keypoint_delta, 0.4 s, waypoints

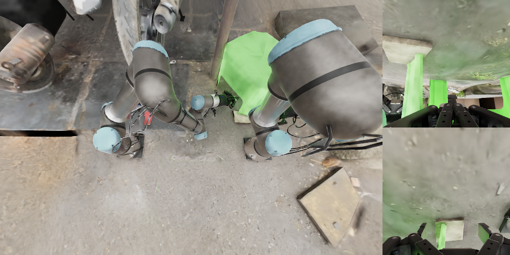R 488 707 320, -59 80 11, -12 4 -99, 87. L 292 662 428, 88 35 31, -33 0 94, 0. Camera 770, -1 95 32, 100 1 0

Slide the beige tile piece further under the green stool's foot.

R505495498502502504502502496 L500500498500501499498501507
